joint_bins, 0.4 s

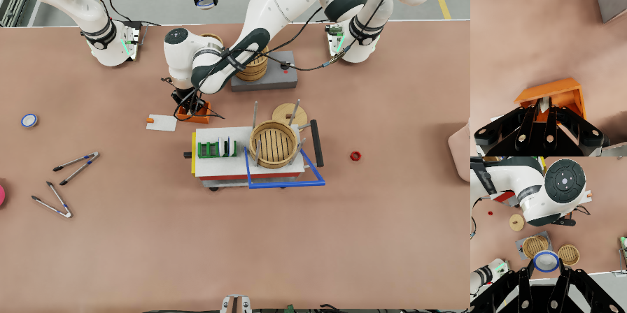R joints 12 -48 52 -135 40 111 61, 106 -73 360, 8 18 -98, -24 -95 -19, 60. L joints -51 57 -24 -77 36 132 115, 293 -172 22, 12 -5 -99, 39 92 0, 23. Camera 829 27 933, -35 -2 -94, 0 100 -2

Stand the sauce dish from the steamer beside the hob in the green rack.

125 127 116 134 120 139 100 57 128 128 128 129 128 128 128 1
